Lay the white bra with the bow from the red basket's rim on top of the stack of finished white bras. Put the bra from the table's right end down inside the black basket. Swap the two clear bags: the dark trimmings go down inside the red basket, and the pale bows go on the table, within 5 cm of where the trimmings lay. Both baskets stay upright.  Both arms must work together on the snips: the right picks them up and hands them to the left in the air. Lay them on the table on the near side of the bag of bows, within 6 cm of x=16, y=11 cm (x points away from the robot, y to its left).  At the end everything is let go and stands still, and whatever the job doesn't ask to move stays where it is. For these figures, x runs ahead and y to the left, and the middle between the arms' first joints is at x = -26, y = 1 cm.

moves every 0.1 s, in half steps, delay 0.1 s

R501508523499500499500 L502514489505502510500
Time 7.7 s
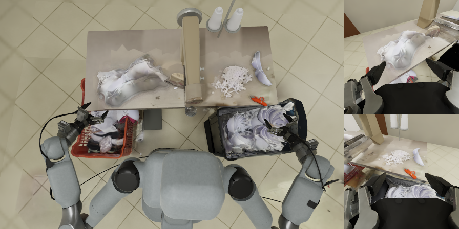C580 R629740290478557579596496529101e611716150 L404743305538559571589498454100e399715163

R505516545496502496500 L506530476508506521500
R505528575491502495500e573458547 L515554454513508533500e562472438
R507536593490502493500e589444565 L520570442518512543500e587472425
R505546599487500494500 L526588427517514550500
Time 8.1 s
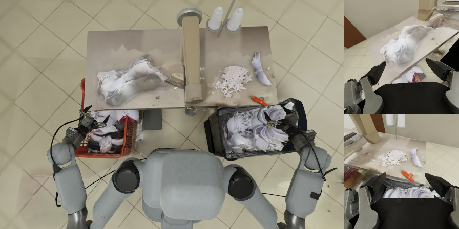C580 R630744304483561577596493527101e622712158 L404752297528559576583524451100e411714154

R508546599486502495500 L529590426520514553500
R509542603488502495500e581450604 L539596436521514551500
R511540604490502493500e573440610 L544604446522514550500
R512550597485502492500 L554612465521514546500e601510478
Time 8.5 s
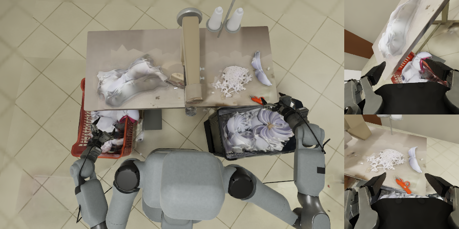C580 R632751325487567573596491526101e638703179 L408772284511555582558564449100e435714143

R515546597485502492500 L556620480520512543500e582524493
R513542596485504492491 L562626486517514540500
R517538594485506489491 L559628492519510539500
R513536590484504488478 L554626503519508536500e518550519
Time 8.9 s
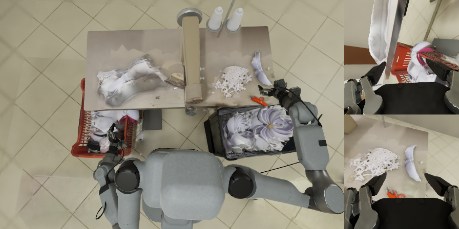C580 R633759345492575566596488525094e646694204 L417795282501545589526586457100e451722143

R514534586481506488482 L557632503516510533500e488554525
R515530570480506487471 L549630512511510526500
R513524557481506488480 L539628519508506521500
R514510532491504492488 L524598524506504514500e448556539
